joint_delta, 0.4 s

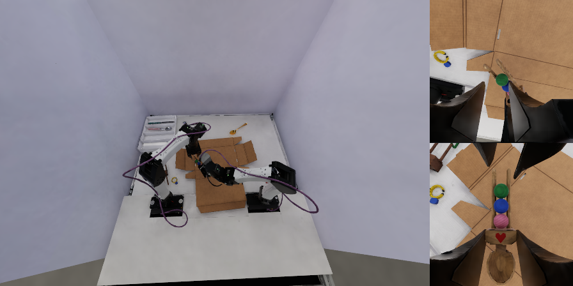R joints 72 88 46 10 25 14, 184 70 129, 63 61 -47, 70 -71 1, 40. L joints -37 99 89 -77 -10 -52, 250 128 162, 16 11 -98, 29 -96 -6, 33. Camera -167 16 957, 54 -3 -84, -3 -100 1

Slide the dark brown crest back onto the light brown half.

R500500500500500500460 L574416449489501568528
